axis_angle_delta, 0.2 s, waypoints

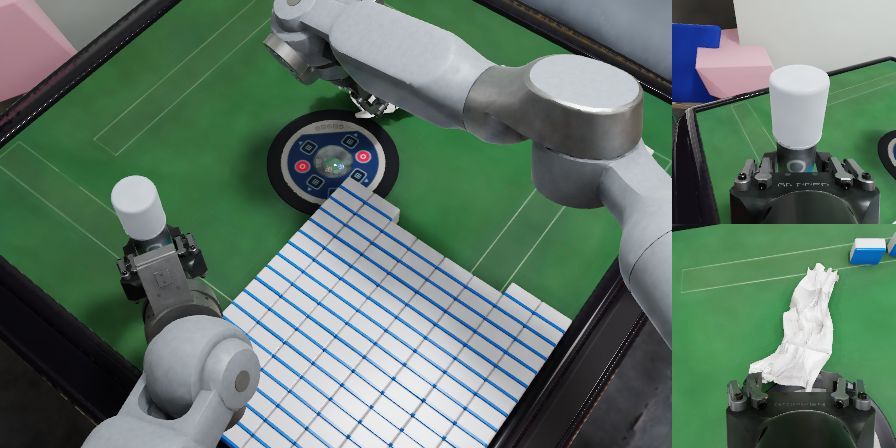R 664 -497 44, 8 -42 -91, -100 -2 -8, 70. L 638 -100 146, 80 -30 -53, -35 -94 0, 44. Camera 137 76 987, 36 -36 -86, -70 -72 0

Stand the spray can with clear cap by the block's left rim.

right position: 0.1 0.0 0.7; rotation: -0.77 -0.44 0.46 0.2; gripper: 4.8
left position: 0.1 0.2 -0.1; rotation: 0.80 0.38 0.46 0.2; gripper: 2.8
